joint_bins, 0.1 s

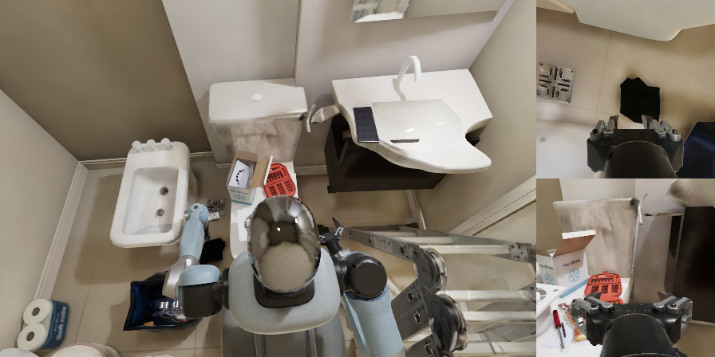R joints -124 80 35 134 9 7 -4, 294 -208 572, 95 15 -27, 15 -99 -1, 104. L joints 42 -66 -11 -61 60 12 69, 413 346 196, 0 5 -100, -99 -14 -1, 44. Camera -127 33 1694, 50 -3 -87, -10 -99 -2

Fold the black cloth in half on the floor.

128 128 128 128 128 128 128 255 128 128 128 128 128 128 128 111
